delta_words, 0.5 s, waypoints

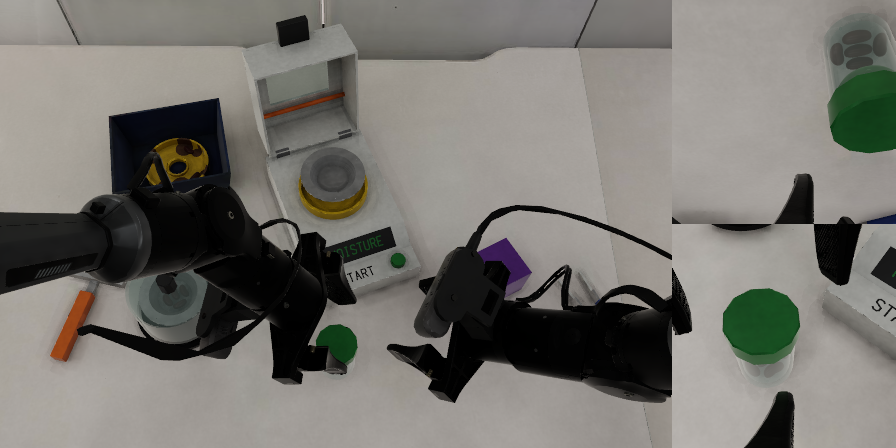R 81 614 226, -65 68 34, 46 0 89, 71. L -1 609 212, 50 86 -7, 15 0 99, 67. Camera 713, 0 87 49, 100 0 0

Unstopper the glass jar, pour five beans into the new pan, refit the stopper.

R left 32 down 8 near 16 tipaway 4 ccw 17 tipleft 9 close 1 L tipaway 0 open 1
